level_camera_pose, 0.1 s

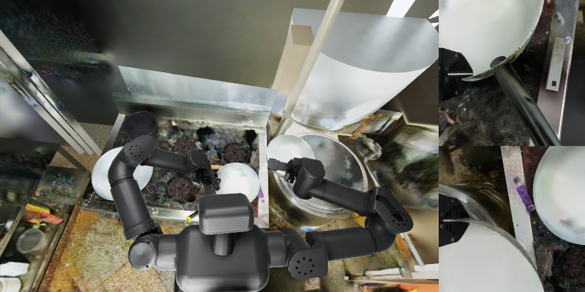R 357 1007 448, 6 97 23, 22 -23 95, 4. L 13 1154 439, 23 97 2, -97 23 -11, 4. Camera 1232, 2 85 52, 100 -3 0
R589752362506597523522477595004 L503789360523597502403523489004

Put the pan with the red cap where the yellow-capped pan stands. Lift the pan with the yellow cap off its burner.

R581751359502597523506477597000 L503792360523597502403523489000
